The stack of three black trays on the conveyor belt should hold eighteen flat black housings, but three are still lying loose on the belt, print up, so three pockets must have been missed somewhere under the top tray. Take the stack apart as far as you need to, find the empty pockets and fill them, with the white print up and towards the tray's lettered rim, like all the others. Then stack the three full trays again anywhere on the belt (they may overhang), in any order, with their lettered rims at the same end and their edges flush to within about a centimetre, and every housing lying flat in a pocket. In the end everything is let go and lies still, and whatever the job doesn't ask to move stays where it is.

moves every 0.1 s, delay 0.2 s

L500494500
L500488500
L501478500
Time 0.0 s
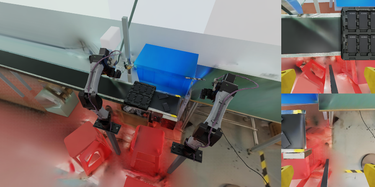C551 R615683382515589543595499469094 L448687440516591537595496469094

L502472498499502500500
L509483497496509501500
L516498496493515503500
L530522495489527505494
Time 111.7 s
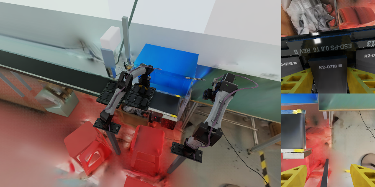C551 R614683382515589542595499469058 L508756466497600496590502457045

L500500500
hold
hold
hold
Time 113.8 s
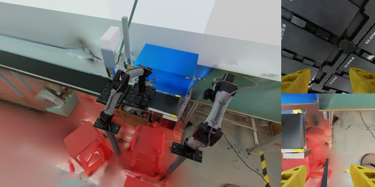C551 R614683382515589542595499469058 L499749451491599496510497401053

L502501501505525495500
L503498504505515495500
L503493504505508496500
L502490503504505496500
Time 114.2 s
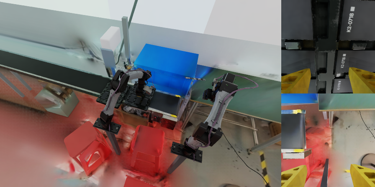C551 R614683382515589542595499469058 L498754448491600497472495404052

L501489501504503497500
L500489500503503497500
L499489499503502498500
L499488499503502498500
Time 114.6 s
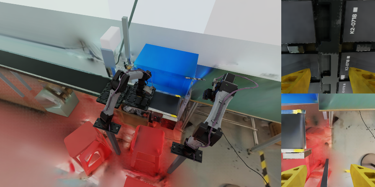C551 R614683382515589542595499469058 L499755449493600499468497405052

L499488499503502498500
L499488499503502498500
L499488499503502498500
L499488499503502498500
L499488499503502498500
L499489500502502498500
L500492501
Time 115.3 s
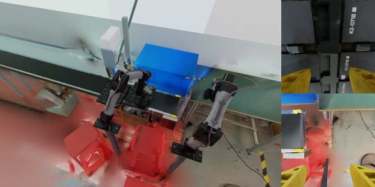C551 R614683382515589542595499469058 L499754449494600500467498405052

L500497501
hold
hold
L499508500
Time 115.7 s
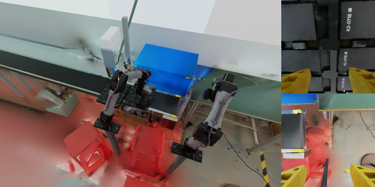C551 R614683382515589542595499469058 L499752449495600502466500406052

L500515499
L500518499
L500519500
L501514501
L500512500
